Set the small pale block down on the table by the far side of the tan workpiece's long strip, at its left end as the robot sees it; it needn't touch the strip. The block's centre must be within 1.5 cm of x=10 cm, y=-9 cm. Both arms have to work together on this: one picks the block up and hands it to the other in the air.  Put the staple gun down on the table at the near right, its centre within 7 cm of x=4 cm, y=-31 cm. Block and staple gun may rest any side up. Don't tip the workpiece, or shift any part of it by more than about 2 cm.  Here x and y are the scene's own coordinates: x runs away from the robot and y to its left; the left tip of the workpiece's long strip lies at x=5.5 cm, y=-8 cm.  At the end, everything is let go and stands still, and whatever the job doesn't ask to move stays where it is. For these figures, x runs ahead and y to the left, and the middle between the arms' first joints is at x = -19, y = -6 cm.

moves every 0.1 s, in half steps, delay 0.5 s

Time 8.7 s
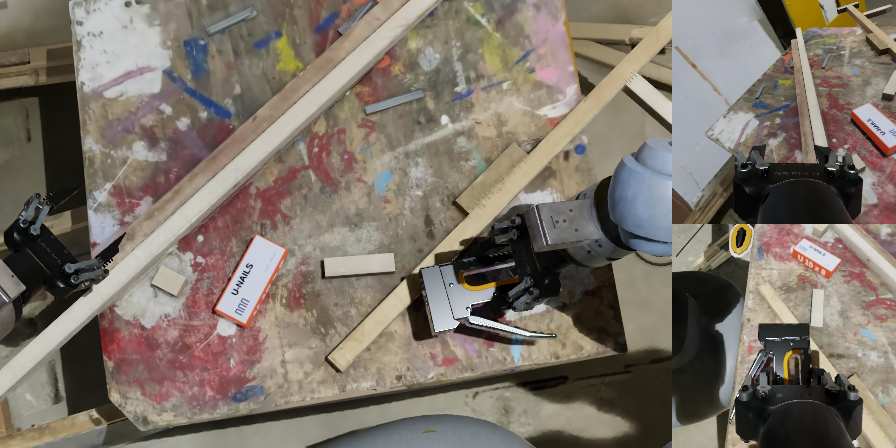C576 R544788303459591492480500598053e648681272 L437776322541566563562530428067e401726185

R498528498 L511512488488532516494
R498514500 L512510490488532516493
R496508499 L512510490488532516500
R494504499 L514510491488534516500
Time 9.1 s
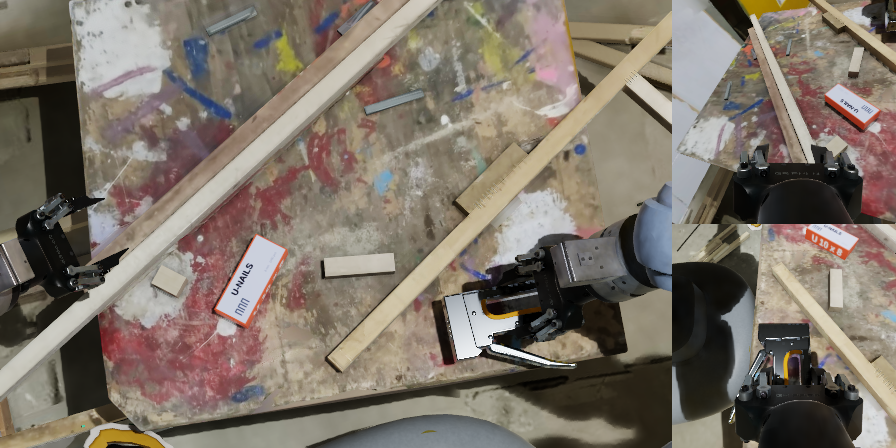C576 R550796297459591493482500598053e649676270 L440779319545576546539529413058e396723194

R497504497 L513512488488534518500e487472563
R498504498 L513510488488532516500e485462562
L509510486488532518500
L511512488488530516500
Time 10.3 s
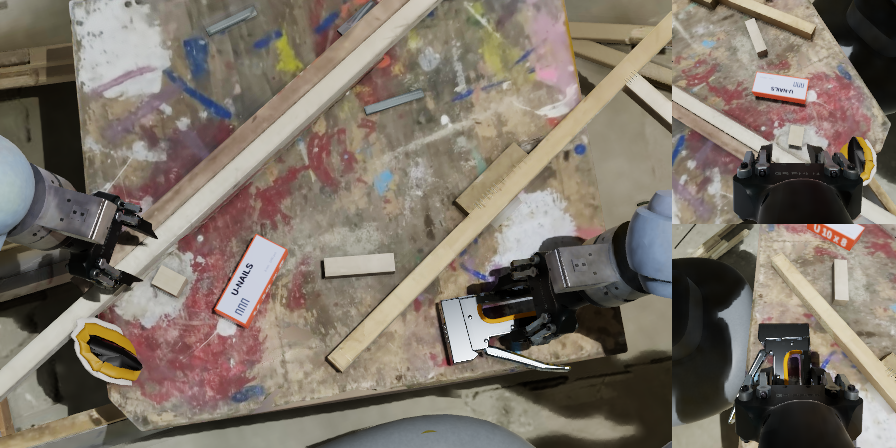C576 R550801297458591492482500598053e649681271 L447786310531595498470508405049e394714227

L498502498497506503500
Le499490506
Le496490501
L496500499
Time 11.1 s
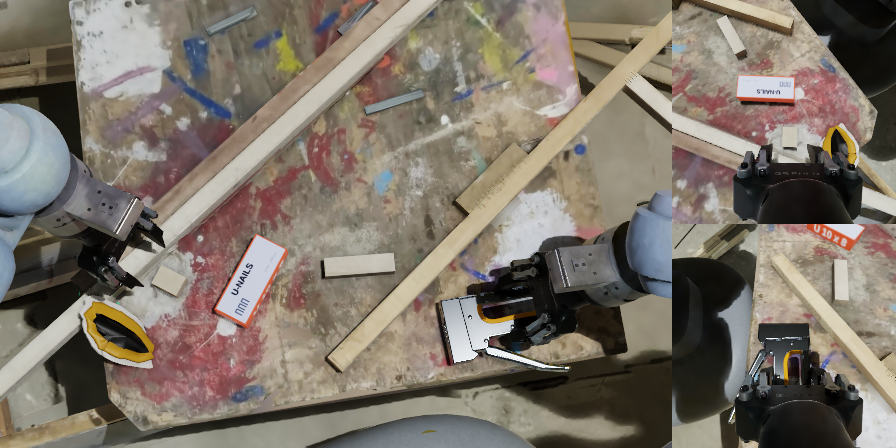C576 R550801297458591492482500598053e649681271 L448787309524597489456500410049e393707235

R498504498498500500514 L502508500
R498504498498500500514 L504516499
R498502498500500500512 L508534493500504500500e498486510
L512550490e499484514
R504492499 L506548489
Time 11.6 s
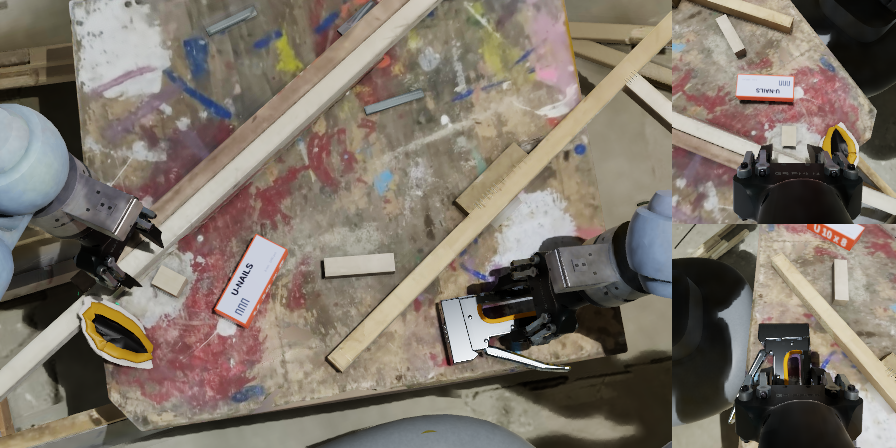C576 R550801297458591492482500598053e649681271 L448787309523597489457500410049e393706235

R508484500 L506542493
R510476500 L507530495
R507474504 L505520495e499482514
R507476504 L502514498e497472516
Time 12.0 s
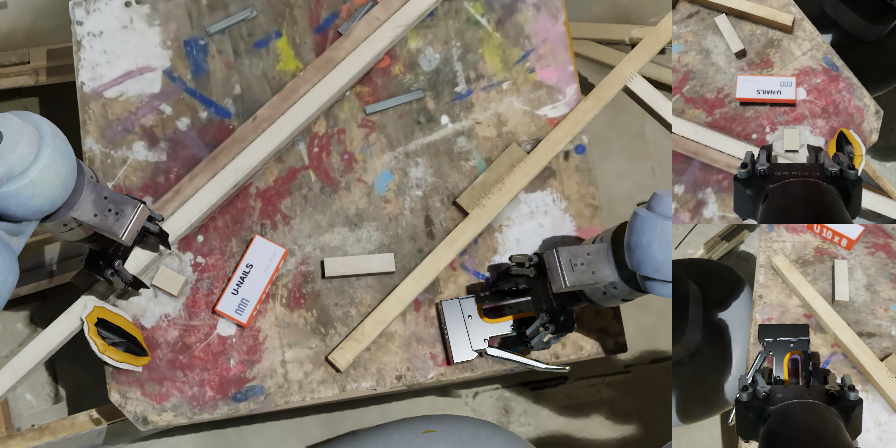C576 R549802297458590492482500598065e649681271 L450792308524597489456501410049e393705236

R503480503 L496510499
R504484501 L498508500
R500490500 L502504500
R500490500 L500504500e499482512
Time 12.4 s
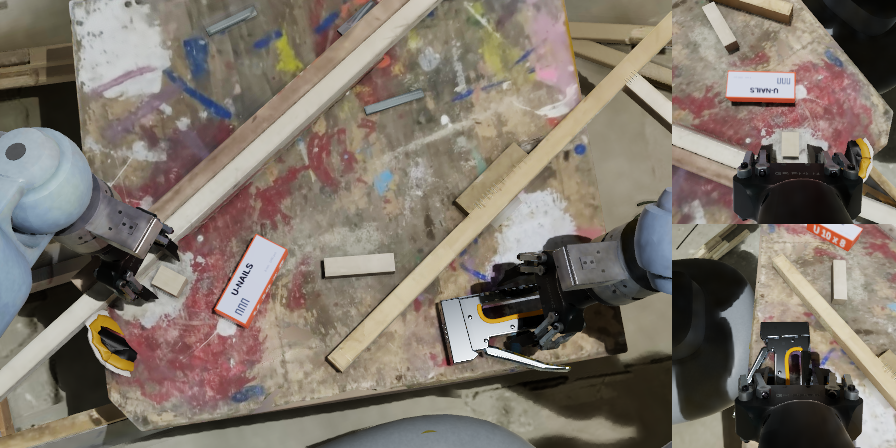C576 R551799297459591492482500598065e649677270 L451799307524596489455501411049e394705237

R500488502 L500506498e499478512
R502488502 L496506499
R502488502 L500504500
R500492500 L502502502500502500460
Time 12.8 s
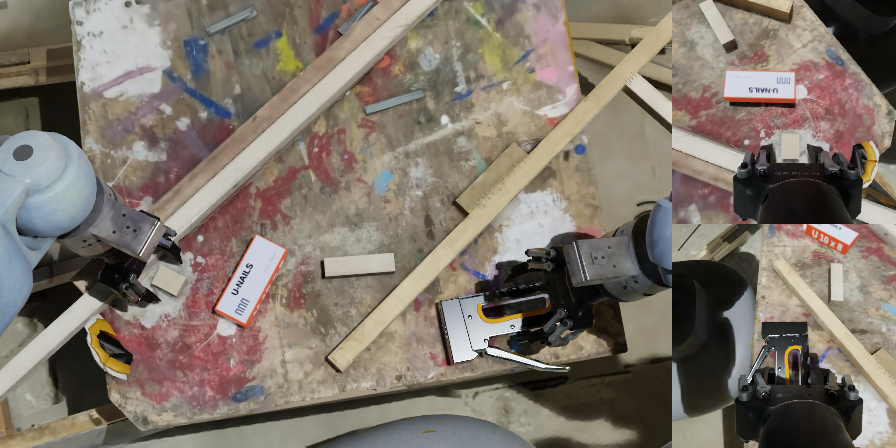C576 R553795297459591492482500598065e649673269 L451801307523597489455500411049e393702239

R498496502 L500498502500502500460
L500498500500500502461e498486508
L500500500500500502476e498486508
L500500500500500500476
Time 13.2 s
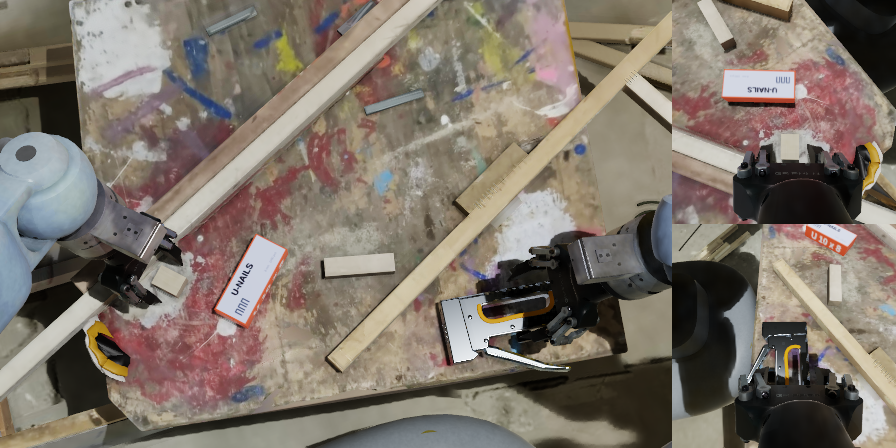C576 R554794297459591492482500598065e650671269 L451801307523597489455500411049e393700240

L502500500500500500476
hold
hold
hold
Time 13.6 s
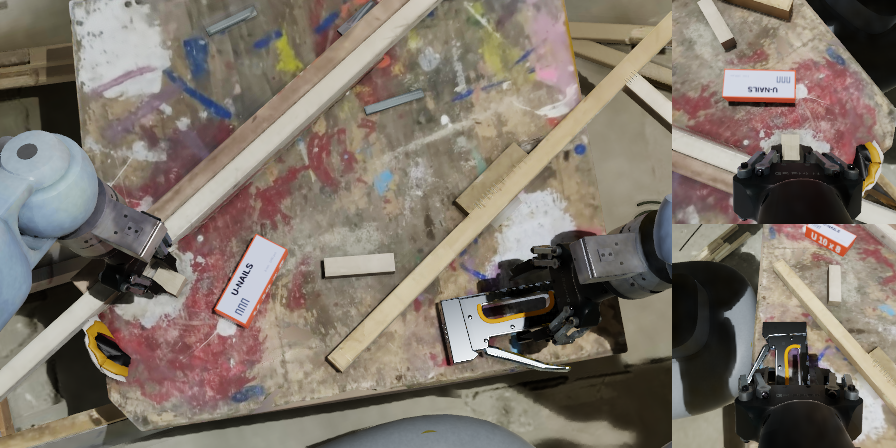C576 R554793297459591492482500598065e650670269 L451801307523597489455500411024e393699241

R492496500500502500500 L500492500
R485494503500504502500 L500484500
R467486509501506504500 L504468501495492497490
R456482513503510505500 L506456501489484494490
R444476515503512507500 L506458509484478490490e503476517
R442476514503512507500 L508468510480472490490e505476524
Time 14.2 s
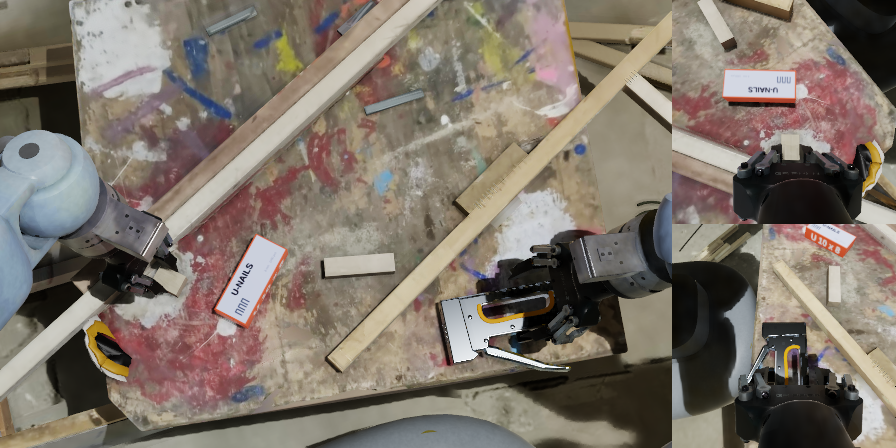C576 R553793298458591492482500598065e650671269 L452801307523597489455500411024e393698241

R441476518503512507500 L506478509479470493490
R439474516503512507500 L511480506479470492490
R439474516502512509500 L516482510478470489490
R439474516502512509500 L518484512478470489490e513490525
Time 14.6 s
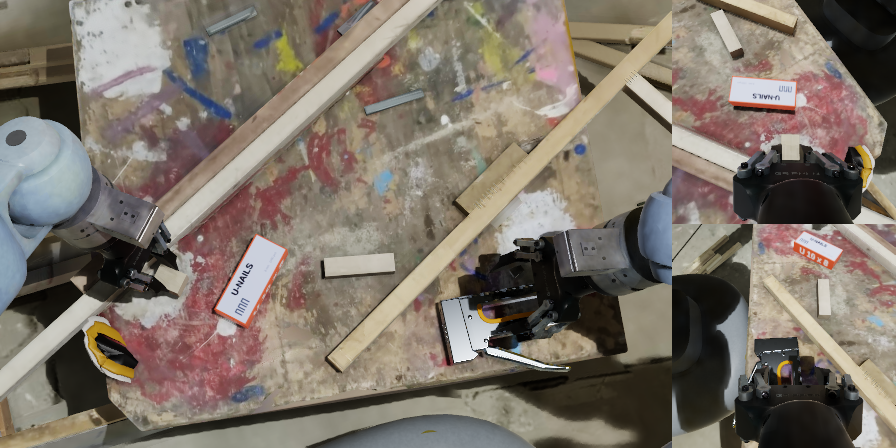C576 R546790299455589495488499599065e649674270 L453795306527595484462496408024e393696242

R441476516503512507500 L522488513477470491490e513486527
R439474516503512507500 L516490512479472493490
R439474516503512507500 L519490508477472491490
R439474516503512507500 L521490508478470489490
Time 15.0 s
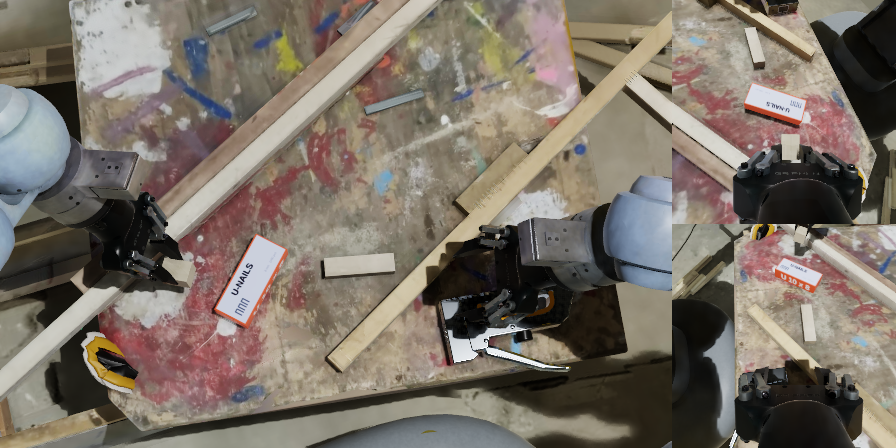C576 R534785303450587501497497600065e648681272 L456790307538589476481483403024e394694246

R441474516503512507496 L524490511478470489490e508498512
R445476517503510507500 L525488509478470489490e506494511
R443476517503510507500 L518492510477470493490
R442478514503512505500 L518492510477470491490
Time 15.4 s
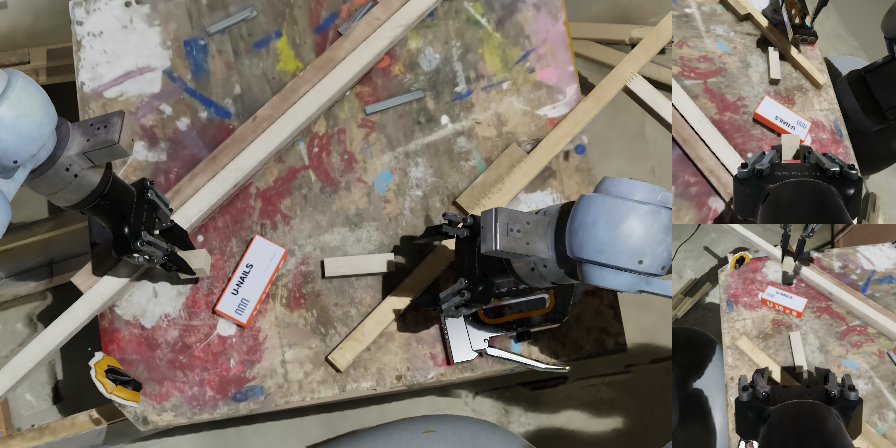C576 R521780306446584507507496600065e645690276 L461786309550582472500467405024e397693250

R442478514503512505500 L523492509478472489490
R442478514503510507500 L525490509480470490490e500498502
R448480515503510507500 L525488509478470489490e498490500
R452480516503512505500 L518492504477472493490
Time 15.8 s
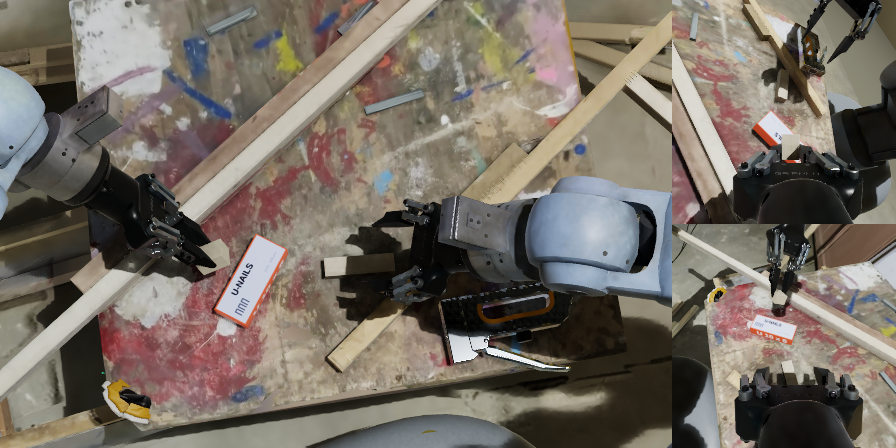C576 R509774310442581513517496598062e640694285 L467784311563572471517451414024e398694252

R467486511502508502500e468498536 L519492508477472491490
R478494506502504502500e478484528 L523488507478472489490
R494500509 L525488509478470489490e492496488
L525488507480470490490e491480494
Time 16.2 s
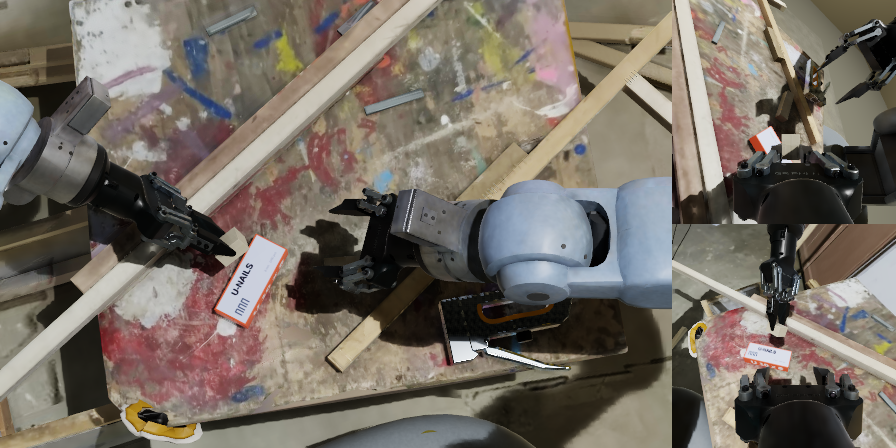C576 R496769313440577520526495597062e632697295 L473781313574562475529436429024e398696252

R504504501 L518494500479474492490
R504504501e495470515 L516494499481478492490
R502502500e494462519 L513496499487484495490e498472508
R505502505 L511496498488488498490e498474508
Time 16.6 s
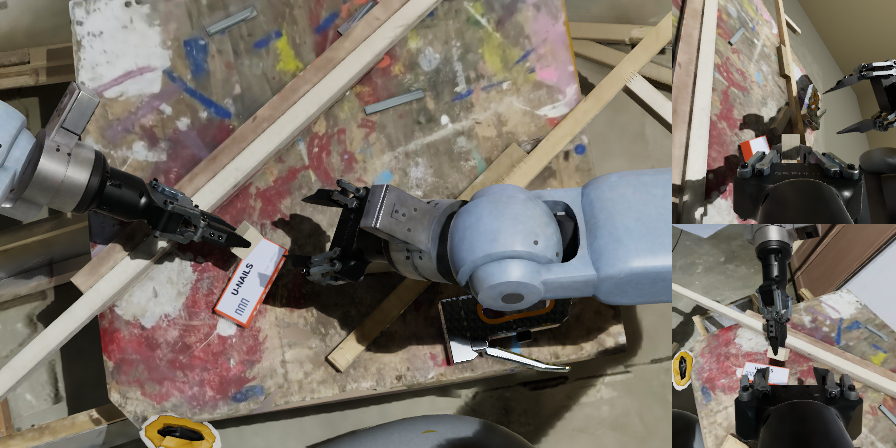C576 R490766315439575524531495595062e626697301 L477778315583553482538423448024e397697250

R503502503 L510498500490490498490
L512496501491490496490
Re493472513 L510494500491490494490
Re490466516 L505498497495494497490
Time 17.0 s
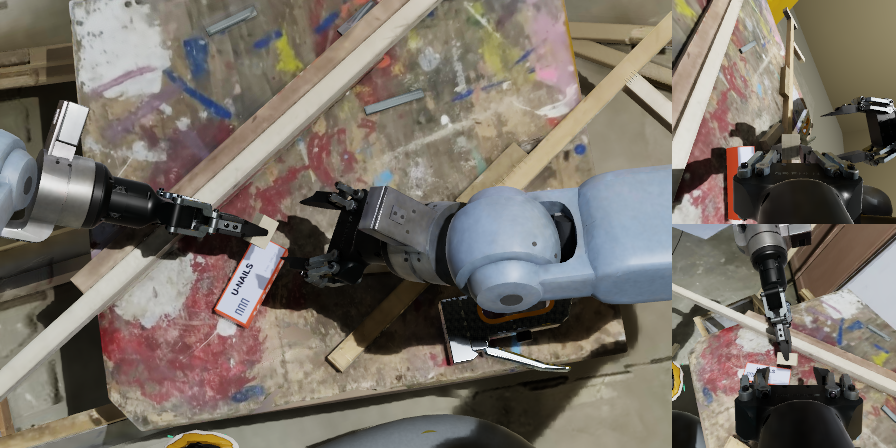C576 R490767314439575524531495595062e625695302 L482776316589545492540415467024e396693249

L504500499496494499490e503474513
L506496501494492499490e505468515
L503502497
Re494488507
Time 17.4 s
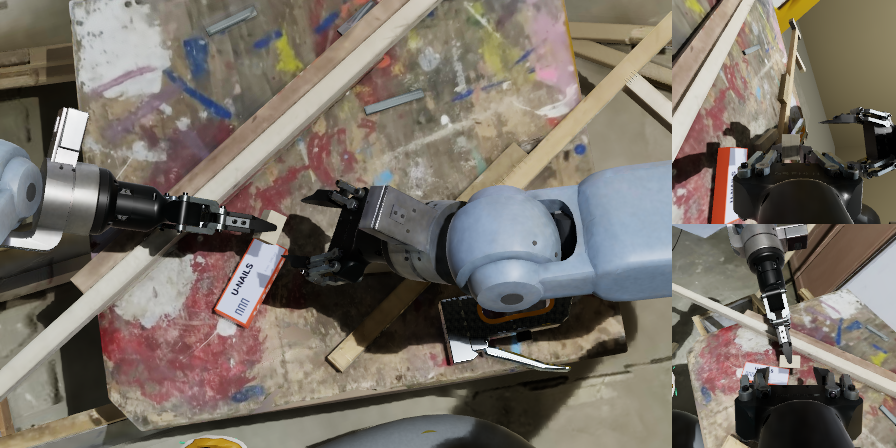C576 R490767315439575524531495595062e625692303 L484775317591542497540412476024e395690250

Re494488507
hold
hold
hold
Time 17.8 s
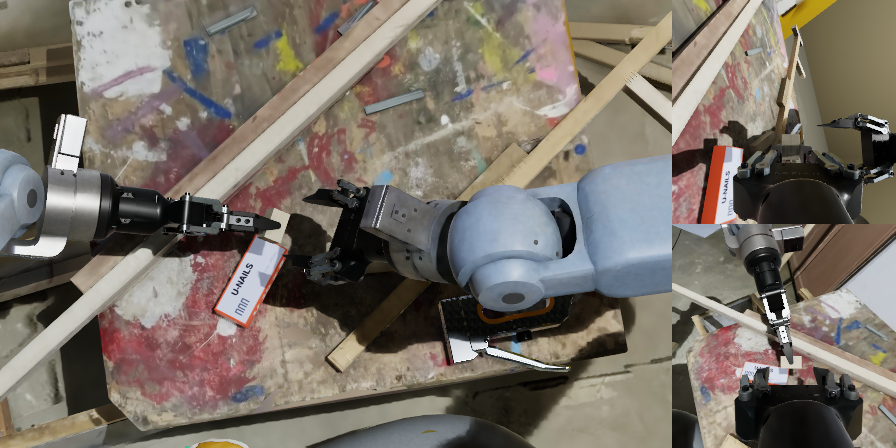C576 R490767315439575524531495595062e624688305 L485775317591541500540410482024e396686251

R496506501
R493510503
R487522503
R485528505e475496521
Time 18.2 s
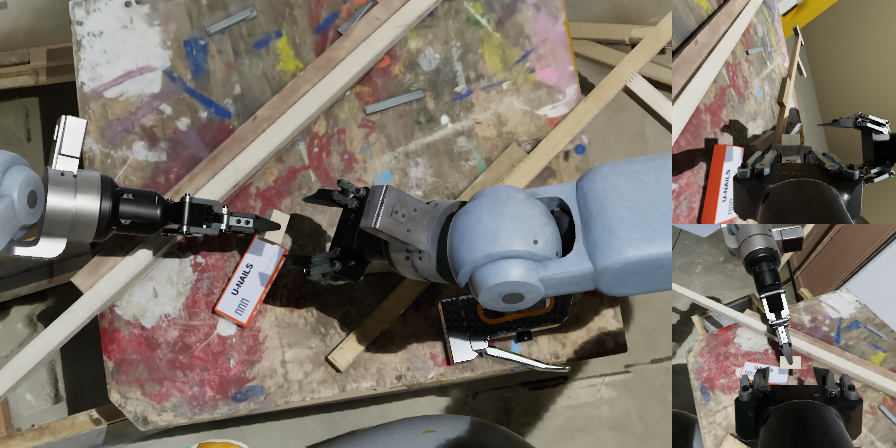C576 R490767315439575524531495595062e623687306 L485775317591541499540410482024e396686251

R489524504498498500500e477488520
R492518509
R490516508
R489514504
R496510501
